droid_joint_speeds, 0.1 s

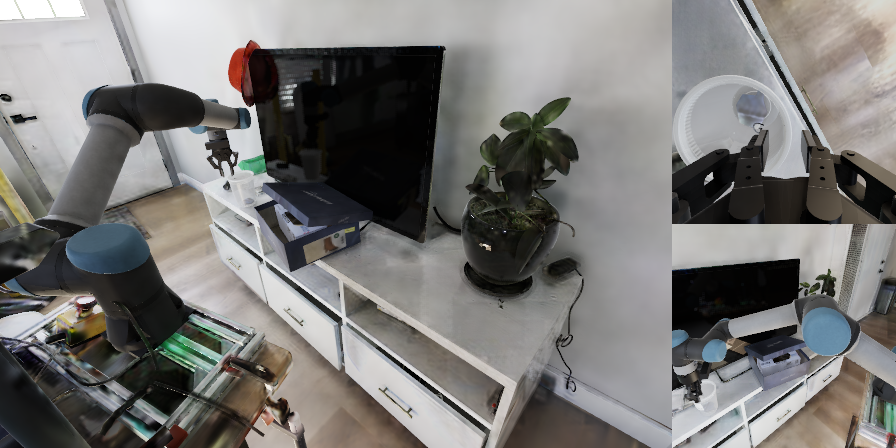R joints -156 -31 49 -108 -90 163, 709 462 163, -1 0 -100, -66 75 1, 30. Camera -222 -631 678, 73 44 -52, 47 -88 -8

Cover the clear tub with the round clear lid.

[-0.01, -0.13, 0.00, 0.14, 0.00, 0.00, 0.50]
